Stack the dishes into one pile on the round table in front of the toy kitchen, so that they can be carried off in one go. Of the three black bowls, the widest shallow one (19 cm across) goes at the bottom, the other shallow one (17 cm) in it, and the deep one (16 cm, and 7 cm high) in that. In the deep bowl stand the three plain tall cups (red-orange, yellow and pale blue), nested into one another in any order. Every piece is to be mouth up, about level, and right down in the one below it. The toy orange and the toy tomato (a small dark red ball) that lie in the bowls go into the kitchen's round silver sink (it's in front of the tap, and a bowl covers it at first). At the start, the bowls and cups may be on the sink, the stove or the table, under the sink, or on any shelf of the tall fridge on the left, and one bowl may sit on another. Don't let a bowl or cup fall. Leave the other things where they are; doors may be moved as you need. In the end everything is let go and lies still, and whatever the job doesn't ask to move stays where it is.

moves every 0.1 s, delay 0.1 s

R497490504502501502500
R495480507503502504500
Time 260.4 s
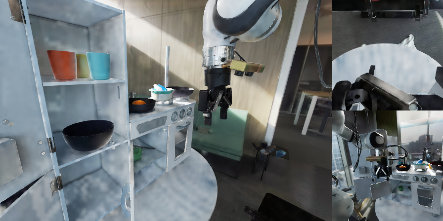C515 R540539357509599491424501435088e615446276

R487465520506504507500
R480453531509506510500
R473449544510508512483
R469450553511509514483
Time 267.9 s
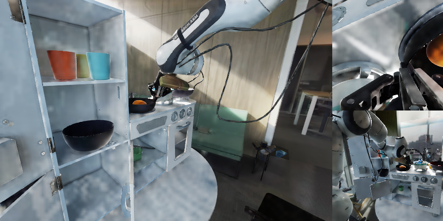C515 R485538437464585538412483456004e576451323

R501490499
R501481499
R506464496500495500496
R512449492500490500496
R524449483499487500496
R534455476499486499496
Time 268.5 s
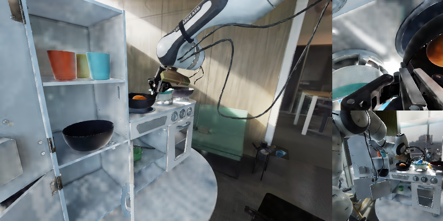C515 R486528437461584537415482450004e578449320

R539464469498485499496
R533478471498488498496
R534491466498488499496
R537501463499488499496
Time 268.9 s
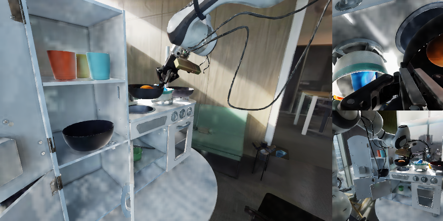C515 R494518432456584531422482440004e585445313

R542507460499487499496
R538506465499489499496
R536511464499489499496
R534516463499488499496
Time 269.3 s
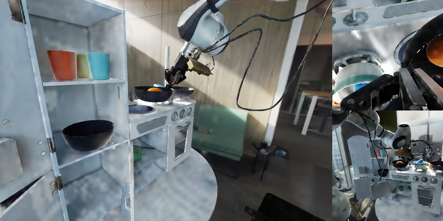C515 R503521424453584526429482432004e591443306

R535523460499487499496
R529519466499489499496
R525522467499489500496
R521526466499488501496
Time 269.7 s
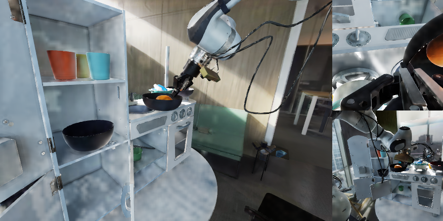C515 R510528417451585521437483424004e595443302

R520531465499486501496
R517525470499488500496
R515527472499488500496
R511529473499488501496
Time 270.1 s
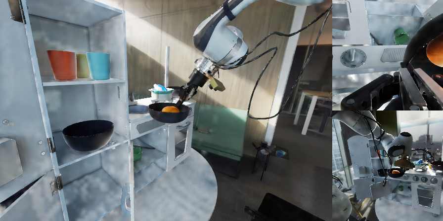C515 R515538410450585515446482418004e596442301

R510534472499486502496
R508528476499489501496
R506531479499489501496
R503535481499488501496
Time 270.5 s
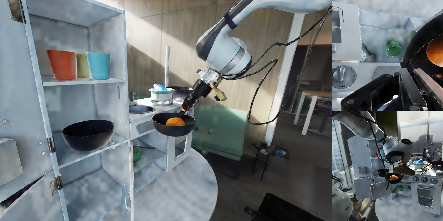C515 R518548404448585509456482412004e596443302

R501540481499486501496
R501534486499489501496
R499536487499489500496
R497537488499488501496
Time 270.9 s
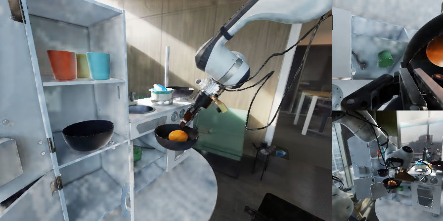C515 R518560399447585503466481408004e593443306

R496541487499486501496
R496534490499489501496
R495536491499490501496
R492537493499490501496
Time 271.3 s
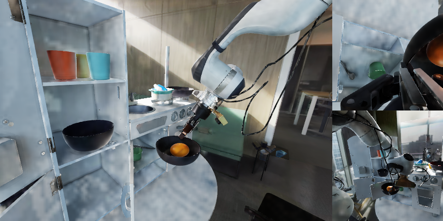C515 R518572395447585497476481405004e588445313

R490540494499489502496
R490533496499491501496
R489535498499494501496
R486537498499496501496
